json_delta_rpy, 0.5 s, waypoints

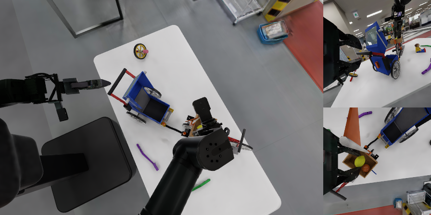R 649 -172 188, 19 14 -97, 98 -9 17, 44. L 352 174 257, 91 -13 -38, -31 39 -87, 37. Camera 449 -166 899, 10 22 -97, 91 -42 0

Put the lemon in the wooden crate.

{"right": {"position": {"x": 0.5, "y": 1.3, "z": -2.2}, "rotation": {"roll": -0.1, "pitch": -0.1, "yaw": 0.0}, "grip": 0.00}, "left": {"position": {"x": 0.0, "y": 0.1, "z": -0.1}, "grip": 0.41}}
